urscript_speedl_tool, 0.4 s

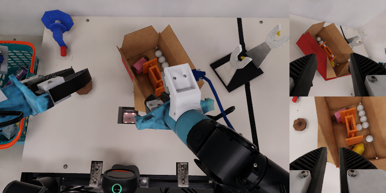R 31 468 129, -30 79 53, 94 17 28, 17. L -138 370 149, 68 43 60, 69 -64 -33, 50. Camera 700, -1 96 27, 100 1 0

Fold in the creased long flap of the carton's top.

speedl(in_tool([0.079, -0.083, 0.076, 0.00, 0.01, -0.27]), a=5) # right
rq_move(236) # right
speedl(in_tool([0.000, 0.000, 0.000, 0.00, 0.00, 0.00]), a=5) # left
rq_move(119) # left
